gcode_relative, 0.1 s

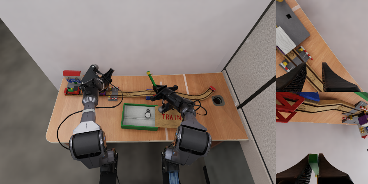R 341 -92 158, 72 55 -43, -52 83 19, 9. L 372 168 175, 63 -11 -77, 59 -59 56, 24. Camera -130 13 921, 50 -1 -86, -2 -100 0

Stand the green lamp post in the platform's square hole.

T1 G91 G1 X0.0 Y0.0 Z0.0 A0.0 B0.0 C0.0 S0.0
T2 G91 G1 X-5.0 Y-8.1 Z6.3 A-6.2 B2.8 C0.7 S24.3
